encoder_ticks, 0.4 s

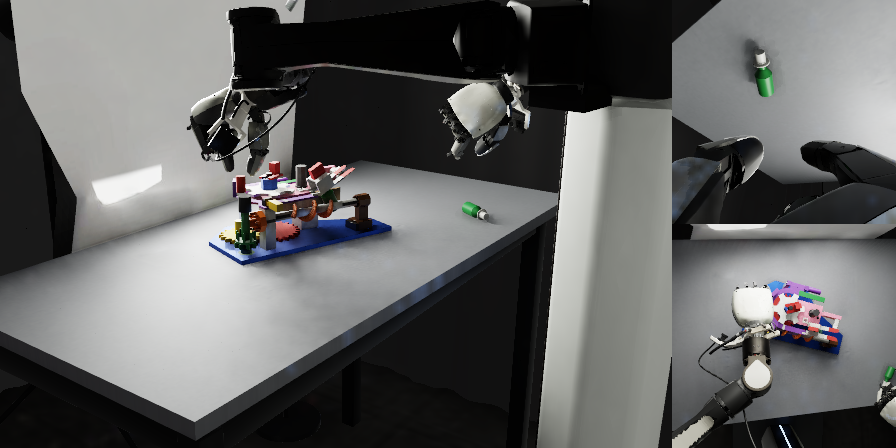R joints -58 -9 19 -26 29 -89, 285 -250 153, 39 -33 -86, 45 88 -13, 28, tips -12 -99 80, -12 -45 85, -23 -74 14, -41 -74 7, -58 -73 -5. L joints 12 -64 57 70 53 -23, 499 157 159, 7 -33 -94, 98 21 0, 30, tips 11 -100 79, 13 -44 78, 18 -72 14, 35 -73 4, 53 -71 -3. Camera -527 1046 492, 64 -71 -31, -74 -67 0
1385,1940,2267,1750,2380,1037,28,-12,-99,80,-12,-45,85,-23,-74,14,-41,-74,7,-58,-73,-5,2181,1317,2698,2840,2655,1791,30,11,-100,79,13,-44,78,18,-72,14,35,-73,4,53,-71,-3

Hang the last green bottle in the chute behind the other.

1107,1881,2304,1868,2605,873,34,-12,-98,80,-12,-46,85,-23,-74,14,-41,-74,7,-58,-73,-5,2181,1317,2698,2840,2655,1791,36,11,-99,78,13,-45,78,18,-72,14,35,-73,4,53,-71,-3
